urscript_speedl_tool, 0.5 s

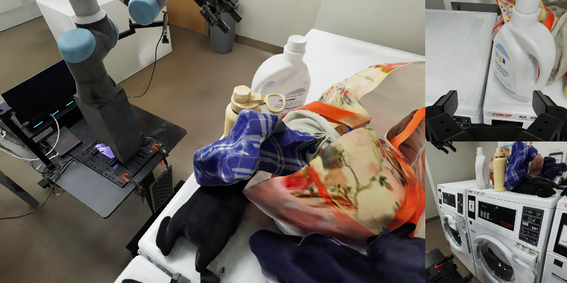R 66 341 775, 72 59 -36, -45 -1 -89, 85. Camera 954, 0 76 65, 100 0 0

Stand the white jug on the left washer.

speedl(in_tool([0.114, 0.059, -0.043, 0.01, -0.01, -0.01]), a=5)
rq_move(0)
